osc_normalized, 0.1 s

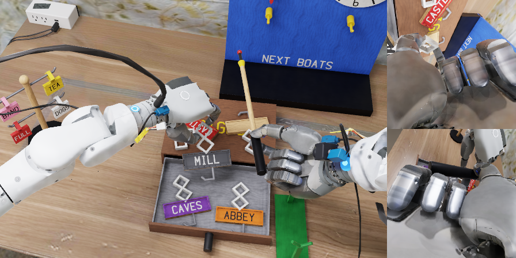R 506 -30 253, 26 96 -8, 6 7 100, 12, tips -39 -149 230, -39 -171 232, -15 -140 134, 6 -140 130, 26 -146 123. L 595 80 130, 32 -8 -94, 83 -45 32, 24, tips -40 154 224, -41 190 225, -16 156 126, 5 157 121, 24 162 112. Camera 36 -18 883, 59 12 -80, 20 -98 0

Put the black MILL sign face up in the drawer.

[0.000, 0.000, 0.000, 0.000, 0.000, 0.000, 1.00, 0.000, 0.000, 0.000, 0.000, 0.000, 0.000, 0.000, 0.000, 0.000, 0.000, 0.000, 0.000, 0.000, 0.000, 0.000, -0.057, -0.022, -0.059, -0.026, 0.104, 0.009, 0.76, 0.000, 0.000, 0.000, 0.000, 0.000, 0.000, 0.000, 0.000, 0.000, 0.000, 0.000, 0.000, 0.000, 0.000, 0.000]
